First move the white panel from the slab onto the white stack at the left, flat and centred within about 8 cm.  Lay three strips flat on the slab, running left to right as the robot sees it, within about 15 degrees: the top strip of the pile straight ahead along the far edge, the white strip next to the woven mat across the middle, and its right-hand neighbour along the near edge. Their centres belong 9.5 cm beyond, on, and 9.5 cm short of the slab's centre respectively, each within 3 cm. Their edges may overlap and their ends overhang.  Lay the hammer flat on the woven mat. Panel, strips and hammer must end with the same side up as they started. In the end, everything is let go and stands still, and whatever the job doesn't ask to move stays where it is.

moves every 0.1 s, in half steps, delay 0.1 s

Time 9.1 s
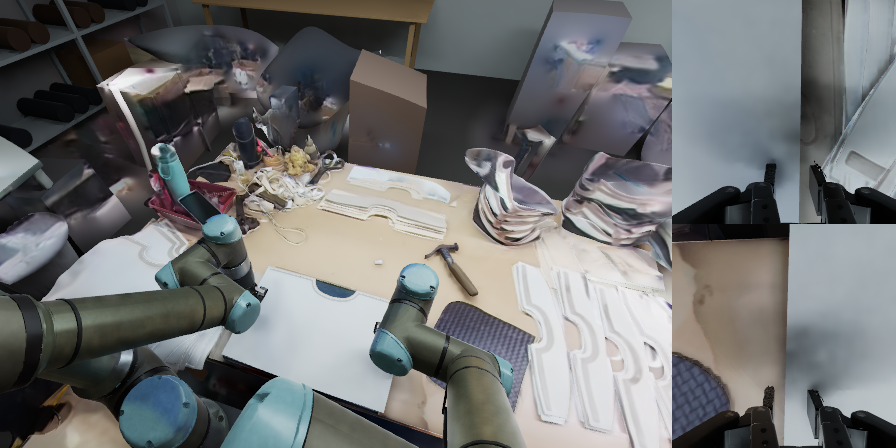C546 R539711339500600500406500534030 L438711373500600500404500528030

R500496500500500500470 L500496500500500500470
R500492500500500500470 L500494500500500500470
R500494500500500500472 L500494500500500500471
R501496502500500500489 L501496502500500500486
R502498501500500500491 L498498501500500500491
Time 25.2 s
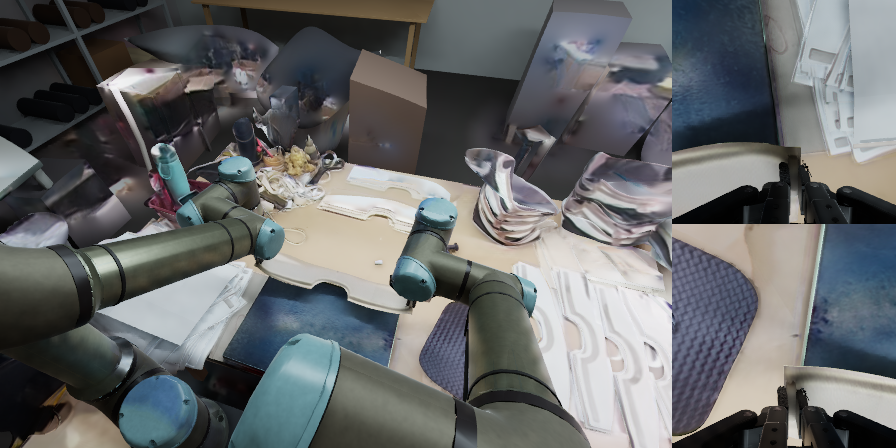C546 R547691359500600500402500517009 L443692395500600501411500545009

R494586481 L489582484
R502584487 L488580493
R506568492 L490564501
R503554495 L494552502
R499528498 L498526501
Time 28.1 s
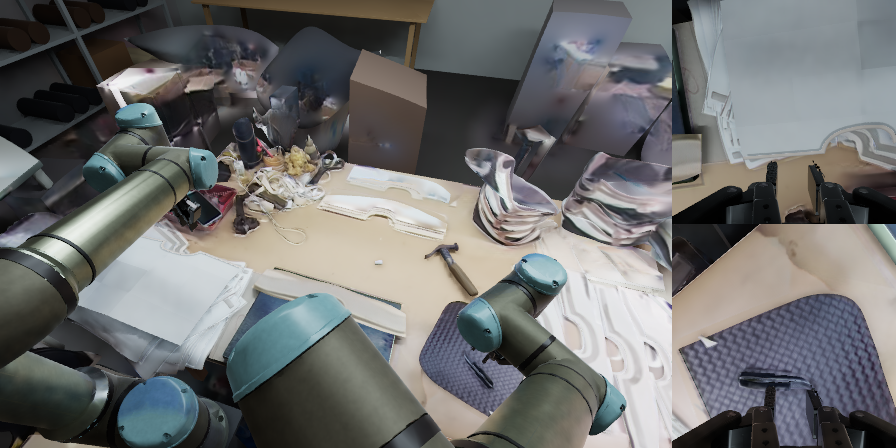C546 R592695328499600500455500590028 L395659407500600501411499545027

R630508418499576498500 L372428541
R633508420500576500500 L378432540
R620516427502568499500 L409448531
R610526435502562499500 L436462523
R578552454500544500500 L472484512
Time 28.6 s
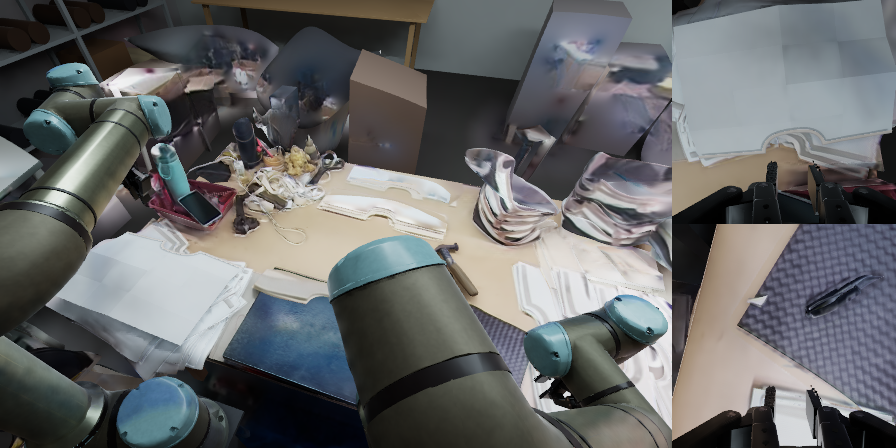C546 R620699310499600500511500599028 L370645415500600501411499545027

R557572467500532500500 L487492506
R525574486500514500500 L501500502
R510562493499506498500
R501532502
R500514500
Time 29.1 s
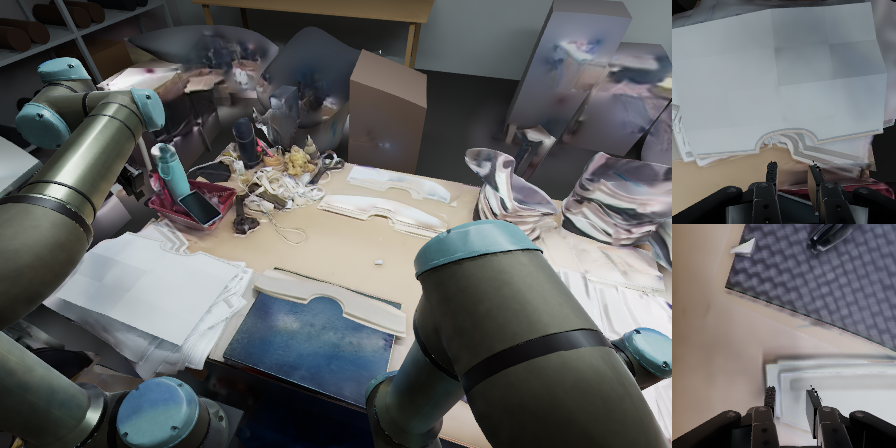C546 R627713306500600499525501597028 L369644415500600501411500545027

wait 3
R501502498
R501502496502500501500
R503504495
hold
R502502499
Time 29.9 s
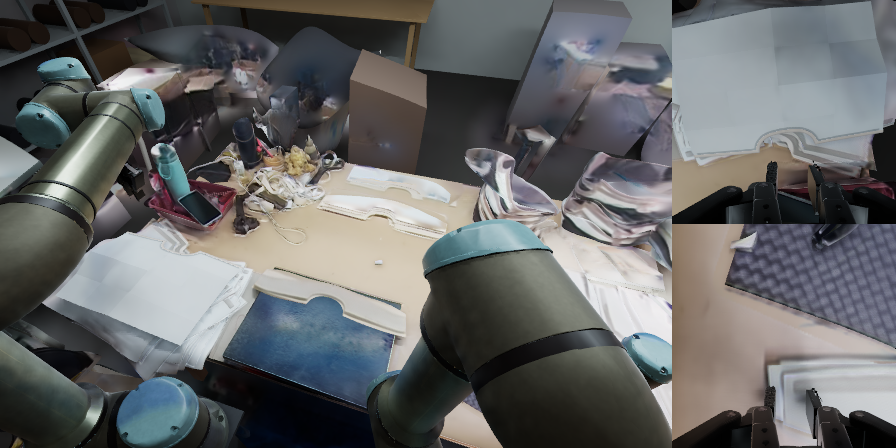C546 R627714305499600500525500597028 L369644416500600501411500545027

R502502499
R500504500
R500506500
R498506501
R500506500
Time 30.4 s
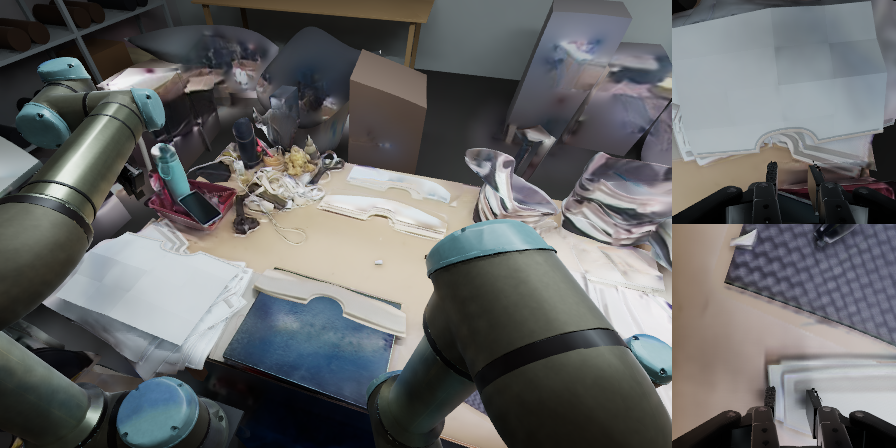C546 R628714305500600500525500597028 L369644416500600501411500545027

R500506500
R500506500
R498506501
R498506501
R498506501
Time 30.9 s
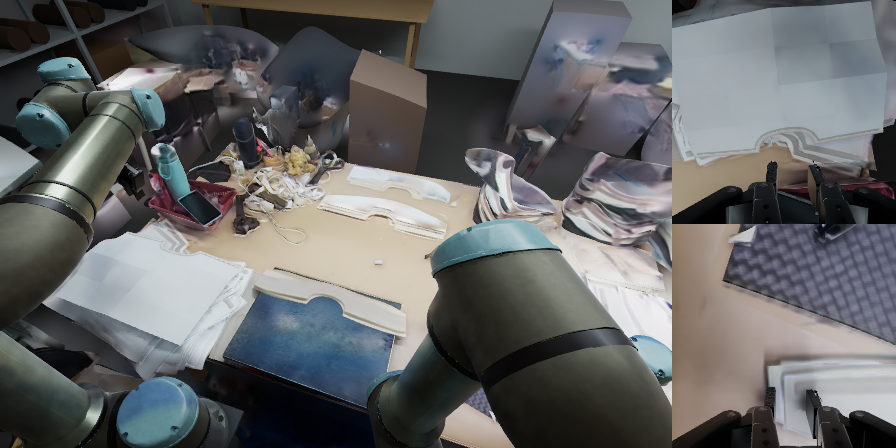C546 R628716305500600500525500597028 L369644416500600501411500545027

R500500500
R500500500
hold
hold
R500496500500500500472
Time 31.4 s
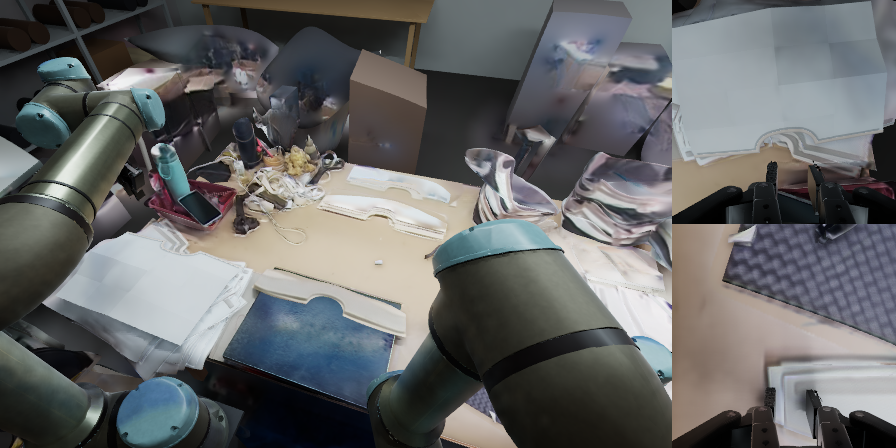C546 R628716305499600500525500597028 L369644416500600501411500545027

R500494500500500500472
R500494500500500500473
R501498502500500500490
R502498501500500500491
R502498501500500500491
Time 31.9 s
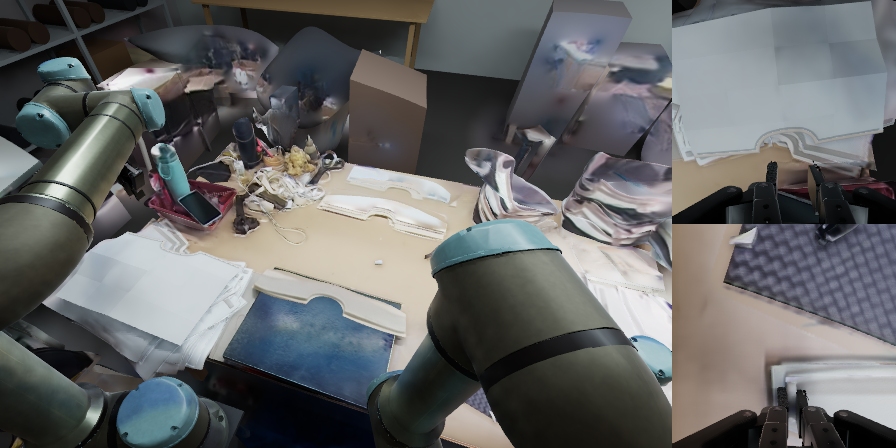C546 R628715305499600500525500597009 L369644416500600501411500545027

hold
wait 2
R498478494
R495456491499500498491
R491406482
R486376475499502498491
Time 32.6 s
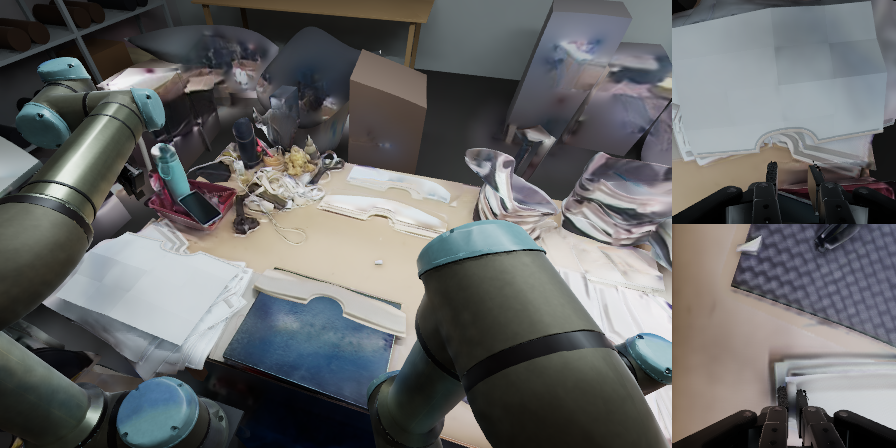C546 R627708304500600500525500597009 L369644416500600501411500545027

R485346469
R482344468499504498491
R480338468499504498491
R478340469500506500491
R475340472500506500491
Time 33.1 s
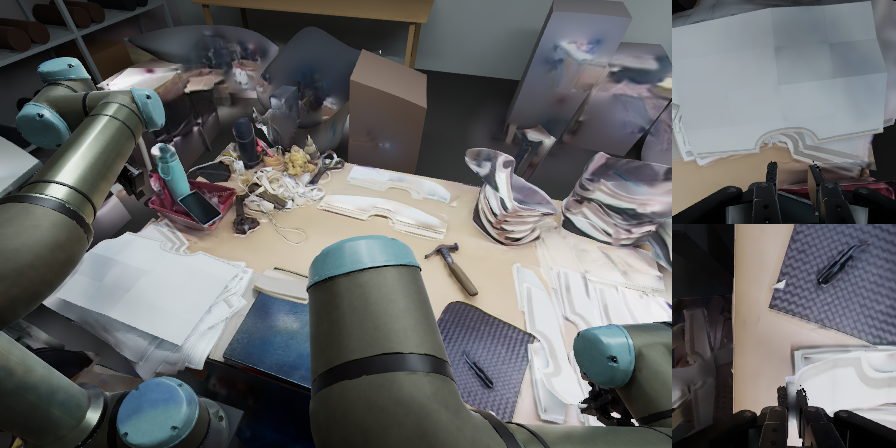C546 R622672297500600500528500596009 L369644416500600501411500545027

R474340474500508500491
R470340477499510498491
R469340478500514500491
R459346481500526500491
R452348485500538500491
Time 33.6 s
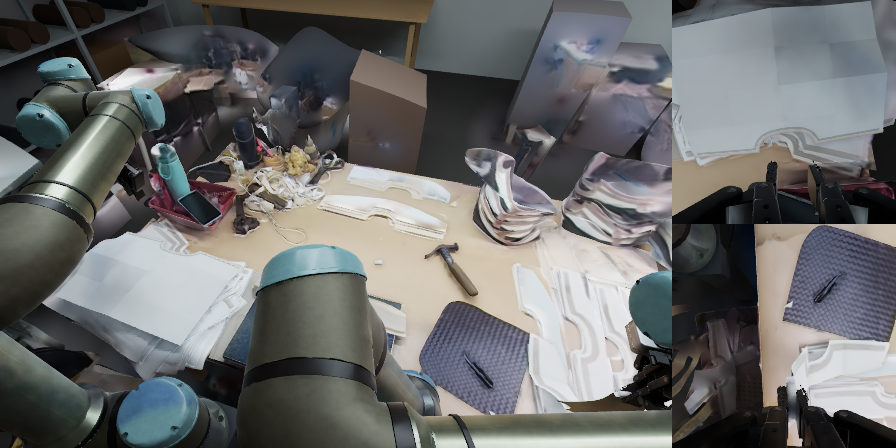C546 R615635291500600500537500593009 L369644416500600501411500545027

R434380496499566498491
R423408508500584500491
R402458522500598500491
R393482533500596500491
R385508540499598498491
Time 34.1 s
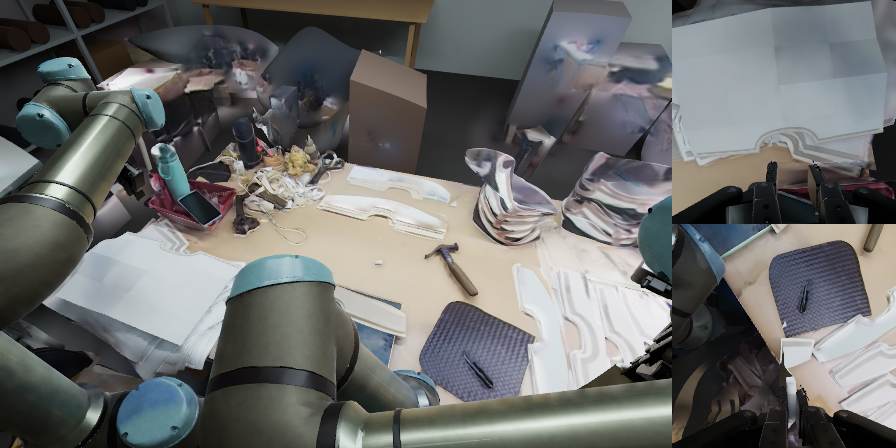C546 R596617294500600500586500551009 L369644416500600501411500545027

R385512542500596500491
R377524549500592500491
R368532555502588499491
R363548565502576499491
R366558570500564500491
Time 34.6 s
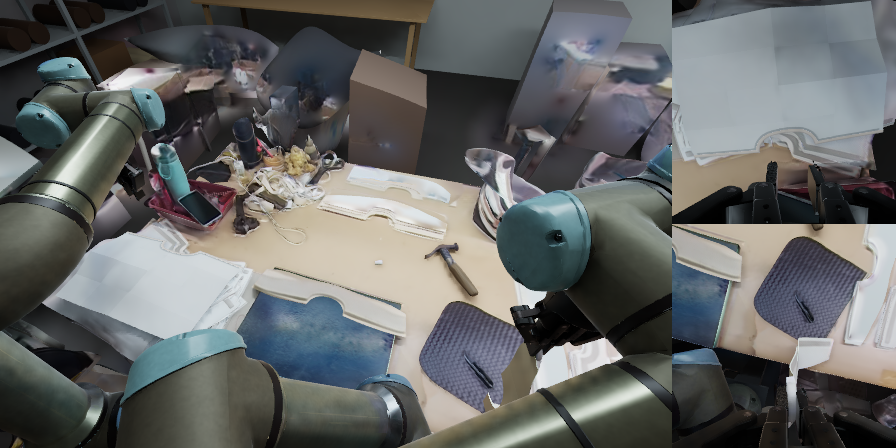C546 R567622306501600500598499481009 L369644416500600501411500545027

R372570577500546500491
R375574578500536500491
R377578578500524500491
R377578578501518502491
R379578577500512500491
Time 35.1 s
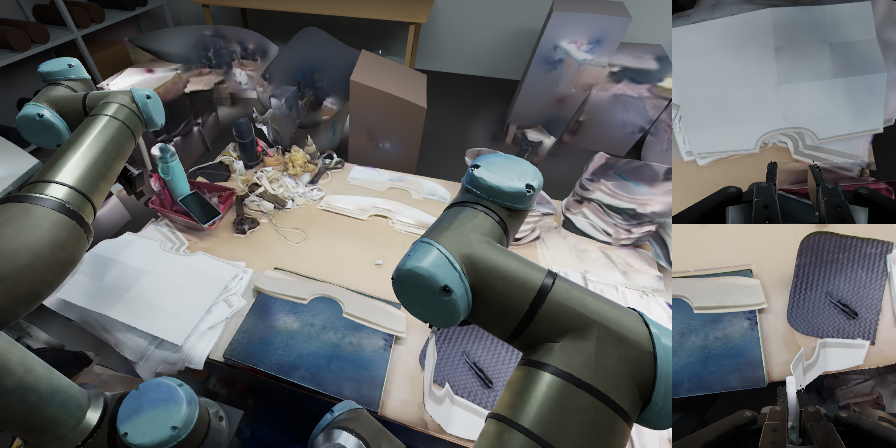C546 R538639324501600500589500455009 L369644416500600501411500545027

R379576577500510500491
R377578578498506501491
R377578578498504501491
R377580578498504501491
R379578577
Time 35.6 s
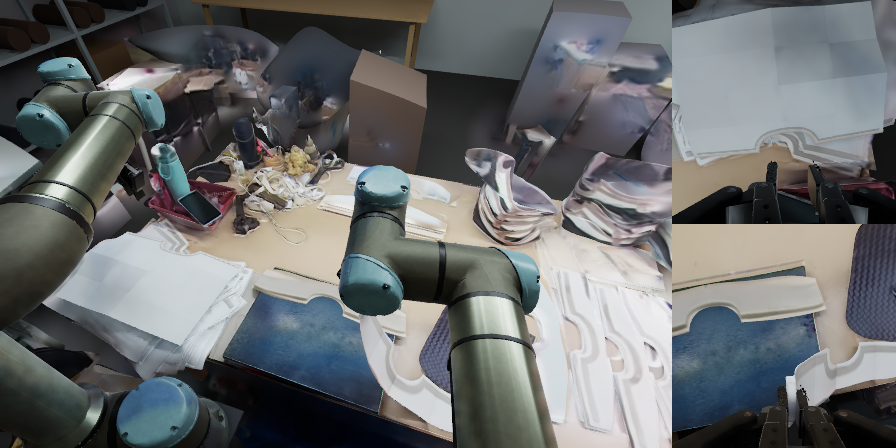C546 R510656342500600500586500450009 L369644416500600501411500545027

R379578577500504500491
R377576578
R377576578
R379576577500502500491
R381578572
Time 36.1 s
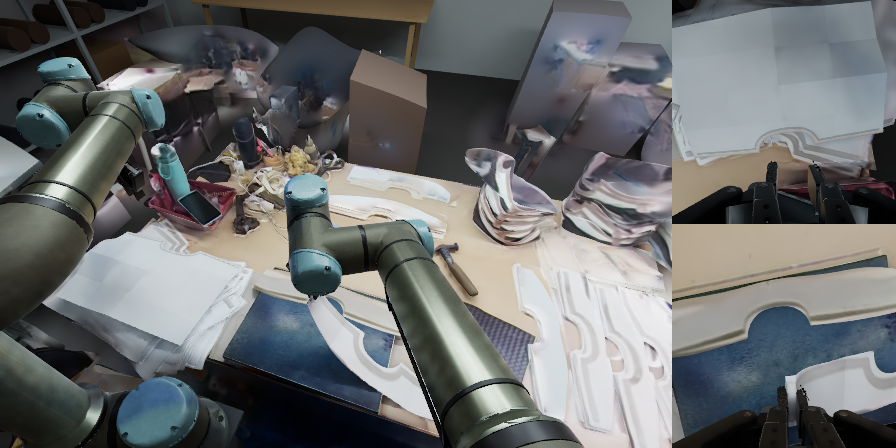C546 R482674360500600500585500448009 L369644416500600501411500545027

R384578567500498500491
R386580558500490500491
R388582551500482500491
R391584542500478500491
R396584537500476500491
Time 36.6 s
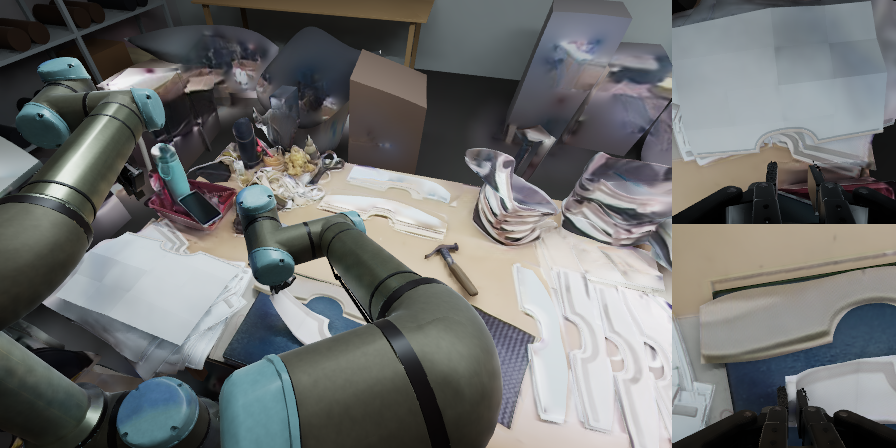C546 R458691372500600500589500454009 L369644416500600501411500545027

R405582530500480500491
R412580526500484500491
R439564518500492500491
R460550512
R485526504
